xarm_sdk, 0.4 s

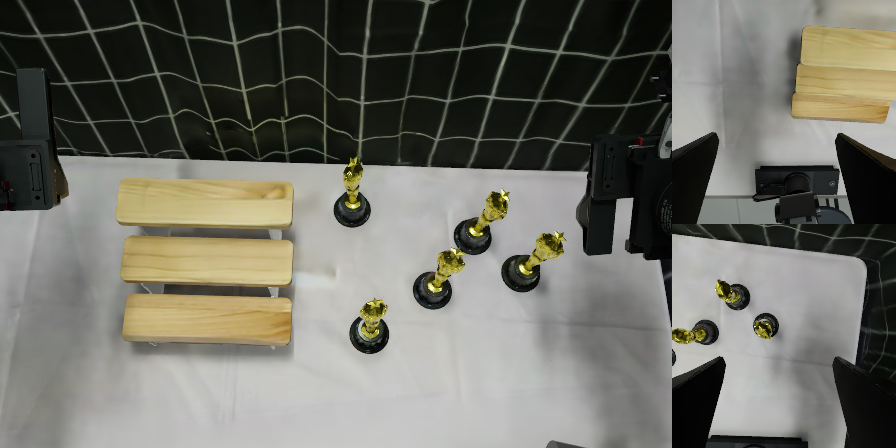R 256 -272 259, 66 2 -75, 3 -100 1, 81. L 277 270 320, 48 -1 -88, -2 -100 1, 87. Camera 51 5 815, 34 -1 -94, -4 -100 0
right.set_servo_cartesian([255.9, -271.8, 259.4, 179.4, -41.2, 2.4])
right.set_gripper_position(789)
left.set_servo_cartesian([276.7, 269.9, 319.9, 179.5, -28.8, -0.8])
left.set_gripper_position(850)

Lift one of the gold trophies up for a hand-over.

right.set_servo_cartesian([239.7, -256.9, 213.7, 180.5, -52.1, 7.9])
right.set_gripper_position(680)
